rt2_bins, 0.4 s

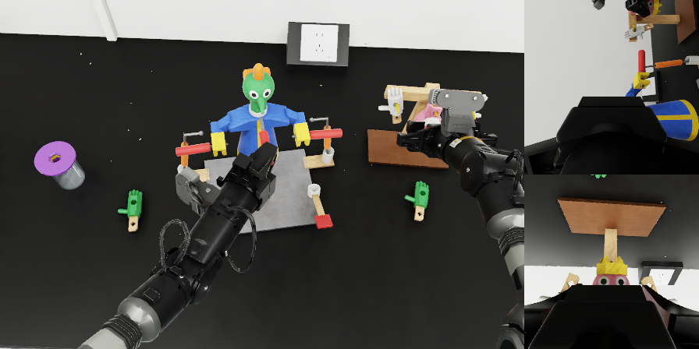R 607 -338 146, 77 -5 -63, 5 100 -2, 70. L 495 -30 241, 85 -52 -1, -1 1 -100, 13. Camera 135 -4 824, 49 -2 -87, -3 -100 1

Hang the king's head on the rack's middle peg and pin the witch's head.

0 111 128 142 128 128 128 46 128 128 128 128 128 128 255
